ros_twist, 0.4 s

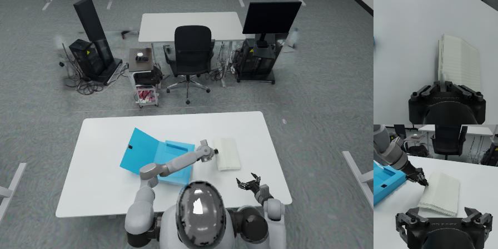R 303 -339 194, 79 21 -57, 26 -96 2, 102. L 533 -210 47, 37 -41 -83, 7 -88 47, 12. Camera -89 40 1383, 56 -3 -83, -4 -100 0

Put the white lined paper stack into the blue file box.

right_twist: {linear: {x: 0.000, y: 0.000, z: 0.000}, angular: {x: 0.00, y: 0.00, z: 0.00}}
right_gripper: {position: 0.102}
left_twist: {linear: {x: 0.005, y: -0.043, z: 0.155}, angular: {x: 0.00, y: 0.00, z: 0.00}}
left_gripper: {position: 0.000}
